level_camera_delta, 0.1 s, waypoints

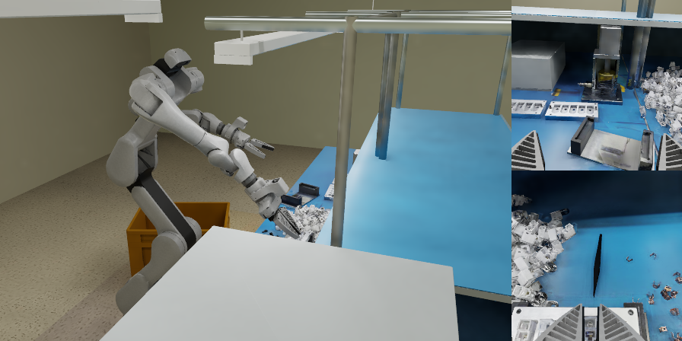R 142 751 1411, 65 75 -13, -35 14 -93, 13. L 57 649 2027, 87 36 -33, -34 -2 -94, 119. Camera 848, 0 34 94, 100 0 0

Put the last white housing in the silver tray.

R497506498500500500487
